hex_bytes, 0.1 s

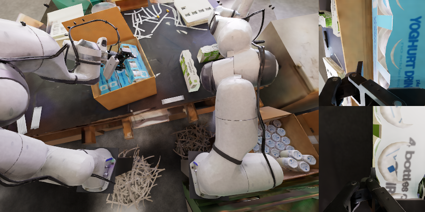R 390 760 700, -1 100 0, -24 0 97, 53. L -185 655 529, 71 64 29, -60 77 -23, 84. Camera 825, -4 94 35, 100 4 0

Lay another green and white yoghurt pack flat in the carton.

80B7E7745800800800D818008167E4800800800013
